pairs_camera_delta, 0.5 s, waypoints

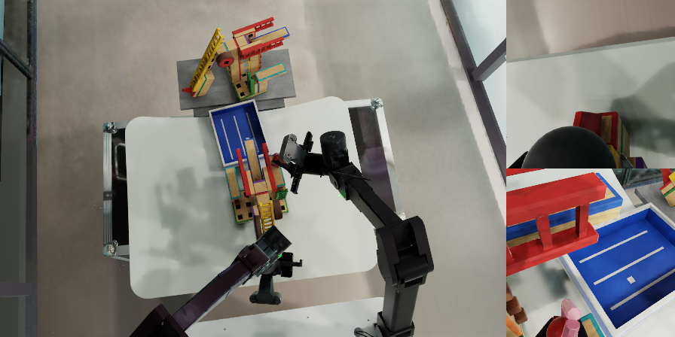R 65 -24 1115, -83 -12 55, 31 -91 27, 12. L 55 257 1082, 25 31 92, -96 0 26, 50. Camera 1200, 0 -29 -96

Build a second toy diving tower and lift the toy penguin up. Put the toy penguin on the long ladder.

R: position x=+0 y=+1 z=+5 rotation rx=-0.3 ry=+0.3 rz=-0.1 grip=-12 | L: position x=+1 y=+0 z=+2 rotation rx=+0.3 ry=+0.2 rz=-0.1 grip=-17
